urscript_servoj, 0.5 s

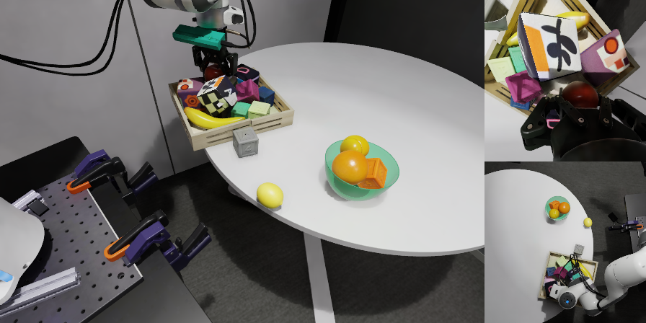R joints 17 45 4 -100 -5 143 4, 609 236 67, -2 -1 -100, -35 94 0, 72. Camera 162 -397 498, 46 53 -71, 75 -66 1
servoj([0.2999, 0.7791, 0.0762, -1.7437, -0.0804, 2.5010, 0.0686])
rq_move(49)

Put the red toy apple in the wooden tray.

servoj([0.3103, 0.8381, 0.0651, -1.7293, -0.0866, 2.5732, 0.0842])
rq_move(165)
